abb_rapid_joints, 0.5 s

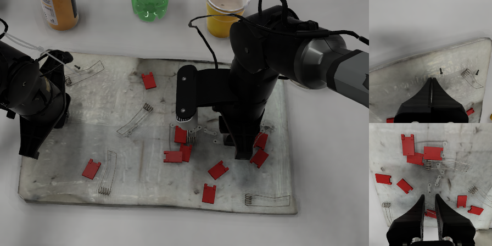R joints 29 118 -76 2 56 -60, 316 -109 39, -6 3 -100, 100 -2 -6, 16. L joints -26 108 -57 4 26 -105, 341 142 27, 25 -12 -96, 94 -22 27, 0. Camera -3 4 710, 44 -6 -89, 0 -100 7
T_ROB_R: MoveAbsJ [29.4,117.8,-76.1,2.4,56.0,-59.7], vmax, fine, tool0;
T_ROB_R: g_MoveTo 15.7;
T_ROB_L: MoveAbsJ [-26.4,108.5,-57.4,3.9,26.1,-105.1], vmax, fine, tool0;
T_ROB_L: g_MoveTo 0.0;

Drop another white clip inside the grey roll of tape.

T_ROB_R: MoveAbsJ [29.7,120.9,-74.2,2.5,51.4,-60.0], vmax, fine, tool0;
T_ROB_R: g_MoveTo 15.4;
T_ROB_L: MoveAbsJ [-26.1,109.9,-56.1,3.8,25.6,-104.8], vmax, fine, tool0;
